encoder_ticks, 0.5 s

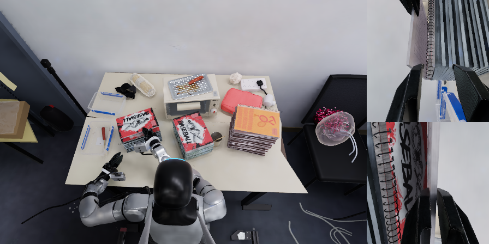R joints -67 14 46 34 -58 28 16, 374 184 143, 79 59 -20, 19 7 98, 5. L joints 13 71 -3 22 44 -44 57, 249 292 100, 89 -46 1, 1 0 -100, 31. Camera -113 -44 1037, 51 3 -86, 4 -100 -2
1287,2212,2571,2433,1384,2371,2232,5,2200,2857,2019,2303,2548,1549,2698,31

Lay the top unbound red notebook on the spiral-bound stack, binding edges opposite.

1235,2219,2541,2445,1410,2384,2366,18,2200,2857,2019,2303,2548,1549,2698,32
